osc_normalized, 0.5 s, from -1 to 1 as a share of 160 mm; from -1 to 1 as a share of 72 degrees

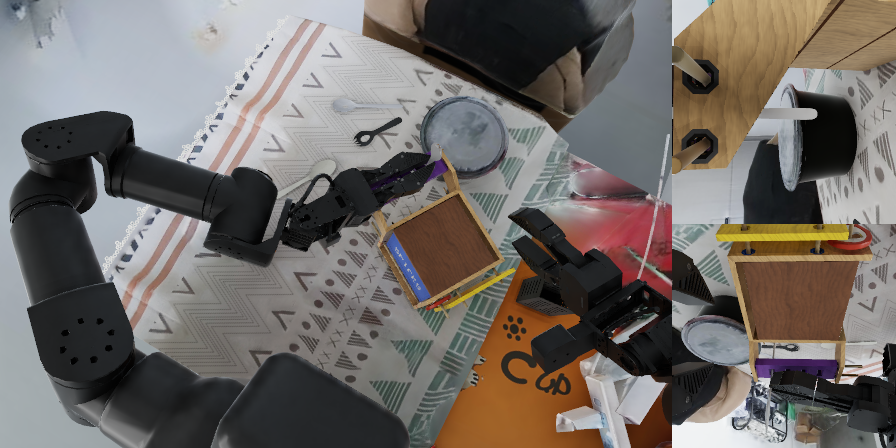R 452 -152 239, 40 65 -65, 34 55 76, 56. L 486 28 199, 83 -52 -23, 53 85 0, 9. Camera 164 18 1035, 19 11 -98, 49 -87 0

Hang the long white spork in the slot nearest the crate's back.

[0.000, 0.000, 0.000, 0.000, 0.000, 0.000, -0.05, 0.002, 0.002, -0.002, 0.001, 0.000, 0.002, 0.57]
